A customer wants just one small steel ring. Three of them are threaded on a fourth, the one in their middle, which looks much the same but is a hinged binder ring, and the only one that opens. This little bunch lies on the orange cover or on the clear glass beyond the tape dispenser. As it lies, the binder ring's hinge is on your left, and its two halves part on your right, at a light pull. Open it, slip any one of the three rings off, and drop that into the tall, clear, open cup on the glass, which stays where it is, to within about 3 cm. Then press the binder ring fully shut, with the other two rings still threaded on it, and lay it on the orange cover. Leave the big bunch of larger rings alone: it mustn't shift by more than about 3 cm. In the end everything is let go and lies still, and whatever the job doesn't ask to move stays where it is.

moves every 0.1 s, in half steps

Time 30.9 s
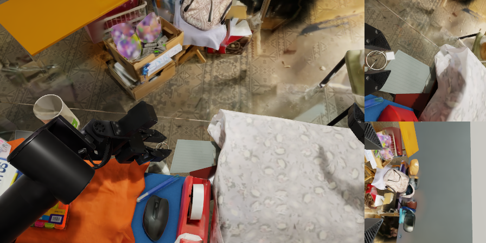C566 R600629318483526595598499518103e582657197 L488679306556580522538499407034e402638233

L500490508
L502490508
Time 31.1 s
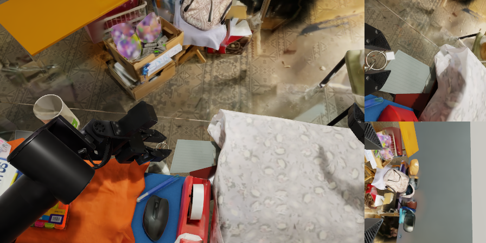C566 R600629318483526595598499518103e582657197 L488679306556580522538499407034e402638233

L502490508
L500492508
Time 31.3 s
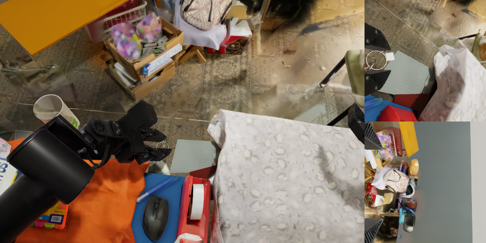C566 R600629318483526595598499518103e582657197 L488679306556580523538499407034e402638233

L500494504
L500496502
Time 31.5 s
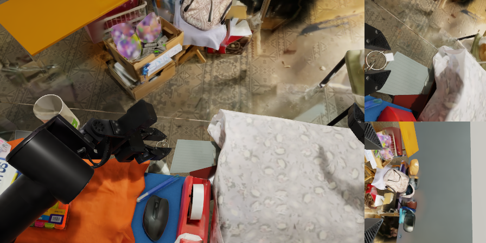C566 R600629318483526595598499518103e582657197 L488678306556579523538500408034e402638233

hold
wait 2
L496478498
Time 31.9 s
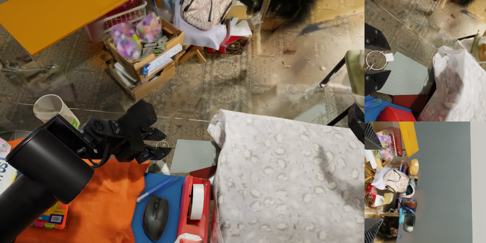C566 R600629318483526595598499518103e582657197 L488677306556579523538500408034e402638234

L492456496
L477428477
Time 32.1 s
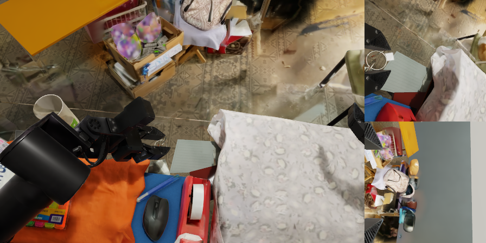C566 R600629318483526595598499518103e582657197 L487672305556579523538499408034e401637235

L463414458
L442436434
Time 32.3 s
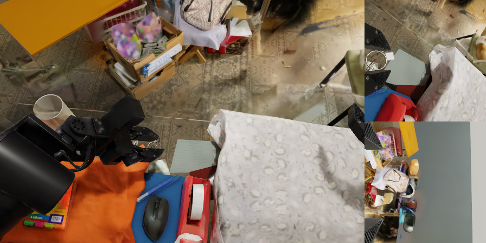C566 R600629318483526595598499518103e582657197 L482663300557579523538500407034e398635232

L429464418500500504490
L416504405496500508490
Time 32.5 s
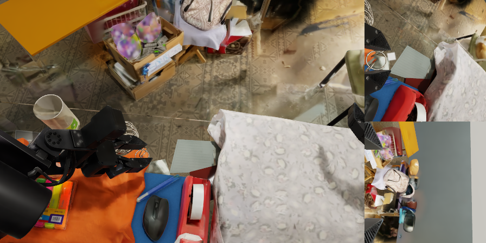C566 R600629318483526595598499518103e582657197 L475660292556579524538502407034e393632224

L412526406493500510490
L407552412491498509490
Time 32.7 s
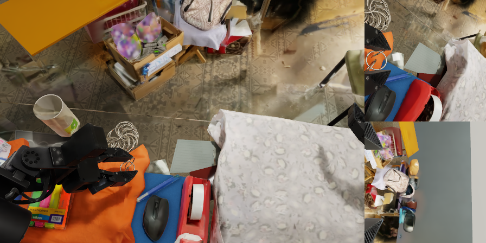C566 R600629318483526595598499518103e582657197 L467661285554581524537503407034e388629211

L407564420489498509490
L414570437490498507490e484442369
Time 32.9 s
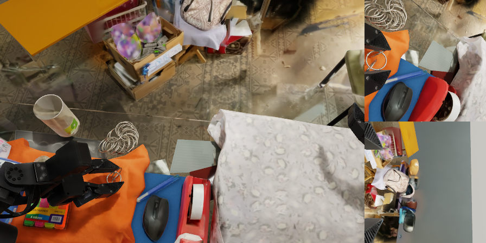C566 R600629318483526595598499518103e582657197 L458666280552582524537503407034e386624197

L425568455490498505490e494450401
L443552475492498502490
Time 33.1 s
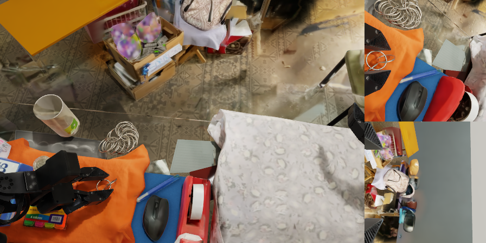C566 R600629318483526595598499518103e582657197 L452671277551583522537502407034e386620189

L461536486494498500490
L480518493
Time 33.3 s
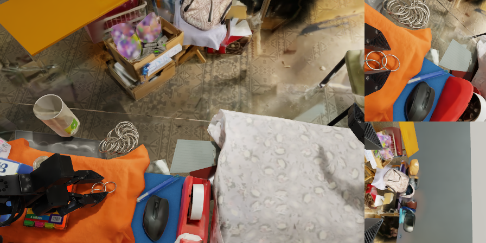C566 R600629318483526595598499518103e582657197 L449674276551584522537501407034e386619186

L492508496
L498504496
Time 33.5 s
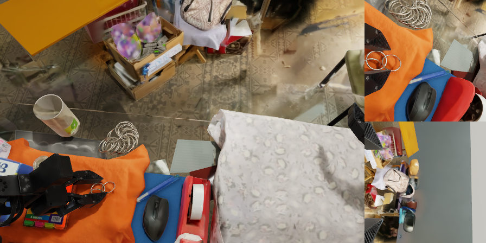C566 R600629318483526595598499518103e582657197 L448674276550584521538501407034e386619185

L498504496
L498504496
L498504498
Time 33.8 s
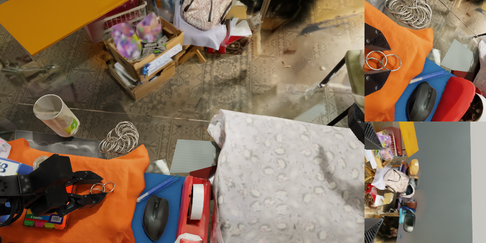C566 R600629318483526595598499518103e582657197 L448674276551584521538501407034e386619185

hold
hold
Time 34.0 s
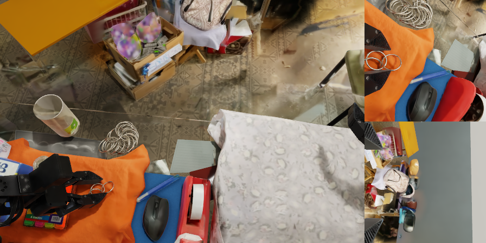C566 R600629318483526595598499518103e582657197 L448674276550584521538501407034e386619185

hold
hold
L502500498498500500514
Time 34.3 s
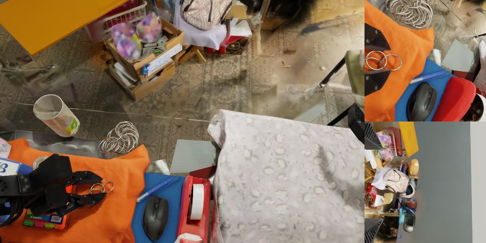C566 R600629318483526595598499518103e582657197 L448675276550584521538500407035e386619185

L502500500498500500510
L502480500500500500507
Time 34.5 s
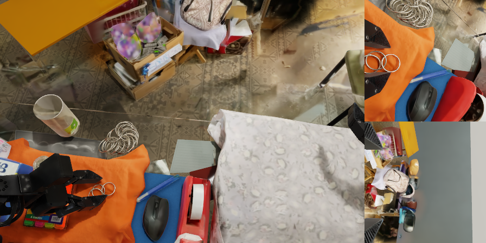C566 R600629318483526595598499518103e582657197 L448674275551584520538499407042e386619186

L500460502
L496436502502500500515
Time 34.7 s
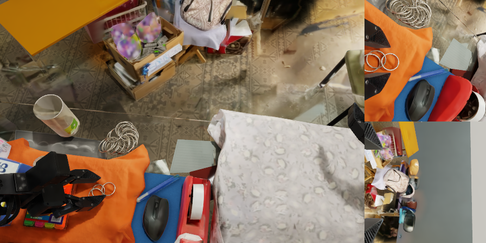C566 R600629318483526595598499518103e582657197 L448672275551584520538499407043e386619186

L492422502502500500515
L490436505504500502526
